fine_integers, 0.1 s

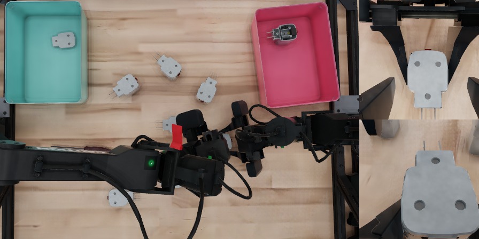R -38 -119 22, -18 81 -56, 98 22 1, 42. L -44 -91 83, 14 -63 -77, -97 -24 1, 57. Camera -3 3 700, 4 -2 -100, -1 -100 2
-3780,-11895,2181,-14145,-17805,-7595,4162,-4428,-9140,8328,20526,-16081,7374,5713

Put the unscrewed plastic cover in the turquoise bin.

-3780,-11895,2179,-14143,-17818,-7585,3461,-4169,-10003,6925,20409,-16200,7343,5828
